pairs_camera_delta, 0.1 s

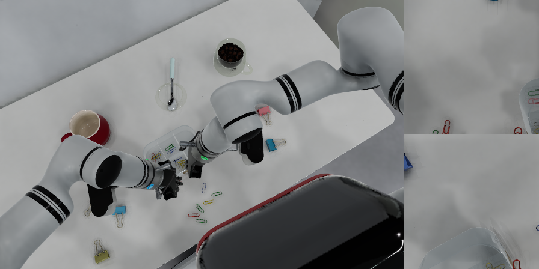R -32 76 762, -27 32 91, 1 94 -33, 6. L -60 116 746, 33 23 91, -22 -93 31, 6. Camera 806, 0 -32 -95

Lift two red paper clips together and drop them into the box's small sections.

R: position x=-25 y=-21 z=+6 rotation rx=-0.2 ry=-4.2 rz=-7.5 grip=-6 | L: position x=-17 y=-16 z=+5 rotation rx=+0.0 ry=-1.7 rz=-5.1 grip=-6
